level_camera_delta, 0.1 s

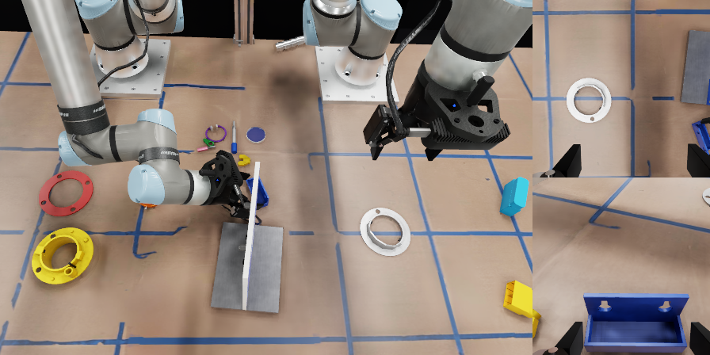R 18 795 406, 72 63 29, 38 -1 -92, 88. L 247 460 306, 0 100 -7, -100 0 -2, 88. Camera 814, 5 87 49, 100 -6 0

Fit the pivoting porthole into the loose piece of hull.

R507507504500500500500
